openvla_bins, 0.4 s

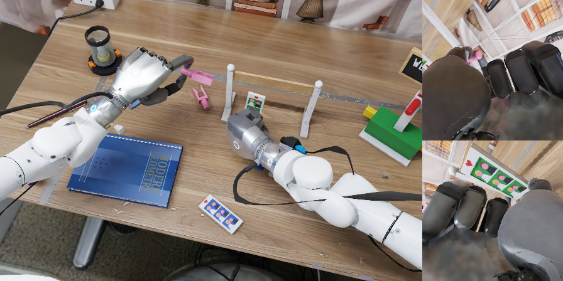R 96 -49 1005, 29 -57 77, 93 34 -9, 38, tips -46 -140 236, -44 -187 235, -11 -138 135, 9 -142 131, 21 -151 119. L -57 -151 925, 55 -21 81, 22 -90 -38, 12, tips -48 160 225, -48 181 225, -18 148 133, 0 151 127, 13 162 117. Camera 903, 0 -52 -86

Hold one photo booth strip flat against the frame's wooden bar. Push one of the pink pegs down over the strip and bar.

130 101 144 145 134 106 0 128 128 128 128 128 128 128 128 128 128 128 128 128 128 128 150 121 114 153 107 174 0 128 128 128 128 128 128 128 128 128 128 128 128 128 128 128
